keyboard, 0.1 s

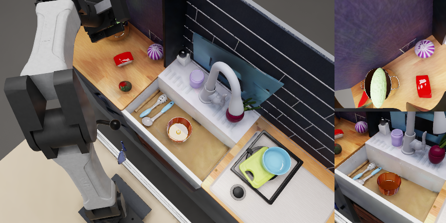R -182 609 483, 40 76 52, 29 43 -85, 57. Camera 762, 0 94 33, 100 0 0

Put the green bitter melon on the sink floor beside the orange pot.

> a4 f2 w12 l1
